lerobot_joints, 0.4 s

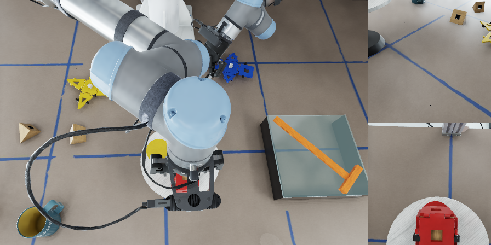R joints 50 -3 34 -89 121 49, 723 42 275, 0 0 -100, 2 -100 0, 88. L joints -10 -102 -102 -151 -73 -28, 322 112 88, 45 -55 -71, -78 -63 0, 88. Camera 846 8 819, -41 7 -91, 5 100 5
{"right_j1.pos": 50.0, "right_j2.pos": -3.3, "right_j3.pos": 34.3, "right_j4.pos": -88.9, "right_j5.pos": 121.4, "right_j6.pos": 49.0, "right_grip.pos": 100, "left_j1.pos": -10.3, "left_j2.pos": -102.0, "left_j3.pos": -102.3, "left_j4.pos": -150.8, "left_j5.pos": -72.5, "left_j6.pos": -28.1, "left_grip.pos": 100}

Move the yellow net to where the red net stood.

{"right_j1.pos": 48.9, "right_j2.pos": -26.4, "right_j3.pos": 77.9, "right_j4.pos": -108.8, "right_j5.pos": 120.7, "right_j6.pos": 34.1, "right_grip.pos": 100, "left_j1.pos": -10.3, "left_j2.pos": -102.0, "left_j3.pos": -102.3, "left_j4.pos": -150.8, "left_j5.pos": -72.5, "left_j6.pos": -28.1, "left_grip.pos": 100}
